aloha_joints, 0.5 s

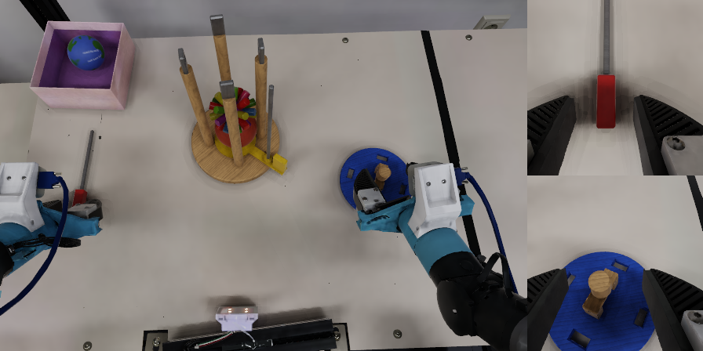R joints 7 80 -9 2 -33 -2, 311 -249 57, 83 9 -55, 11 -99 1, 67. L joints -2 79 -22 -19 5 19, 284 274 19, 54 -3 -84, -3 -100 2, 49. Camera 118 -34 622, 33 -2 -94, -4 -100 1
[-0.030, 1.381, -0.382, -0.335, 0.084, 0.333, 0.51, 0.114, 1.393, -0.164, 0.041, -0.567, -0.033, 0.71]

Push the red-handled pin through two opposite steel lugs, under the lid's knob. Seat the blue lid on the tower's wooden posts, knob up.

[-0.032, 1.319, -0.417, -0.199, 0.175, 0.197, 0.00, 0.112, 1.419, -0.166, 0.001, -0.599, -0.013, 0.00]
